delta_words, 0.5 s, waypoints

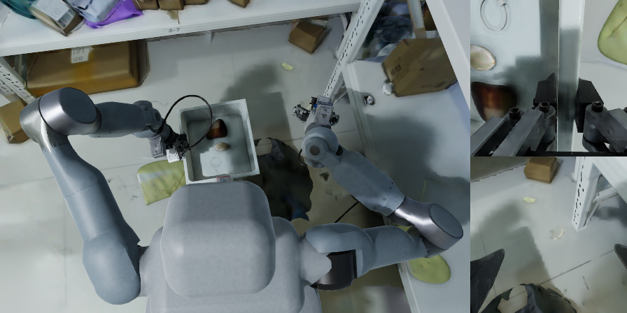R 258 1157 563, 13 70 70, 98 3 -21, 101. L -183 1301 468, 32 95 5, -93 33 -15, 12. Camera 1554, -1 95 32, 100 1 0

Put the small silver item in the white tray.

R right 175 up 18 away 3 tipnear 2 cw 18 open 1 L right 0 tipaway 0 close 12
